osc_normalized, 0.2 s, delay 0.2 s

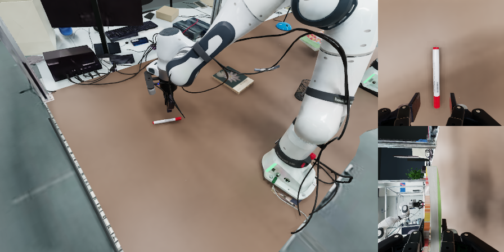R 393 -667 129, 31 93 -19, -5 -18 -98, 24. L 499 751 102, 0 0 -100, 92 -39 0, 46. Camera -56 1151 773, 46 -46 -76, -63 -77 8

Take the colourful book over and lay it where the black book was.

[-0.023, -0.105, -0.048, -0.024, 0.013, -0.007, 0.99, 0.000, 0.000, 0.000, 0.000, 0.000, 0.000, -0.04]
